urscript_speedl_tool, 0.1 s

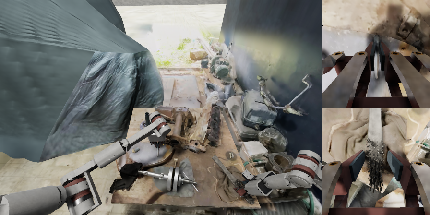R 336 706 291, -6 94 33, 85 -12 51, 43. L -33 725 527, 0 96 27, 100 -1 1, 8. Base. Camera 745, -1 64 76, 100 2 0

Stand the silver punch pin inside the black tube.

speedl(in_tool([-0.004, 0.000, -0.004, 0.00, -0.04, -0.01]), a=5) # right
rq_move(111) # right
speedl(in_tool([0.000, 0.000, 0.000, 0.00, 0.00, 0.00]), a=5) # left
rq_move(255) # left
set_base([0.000, 0.000, 0.00])
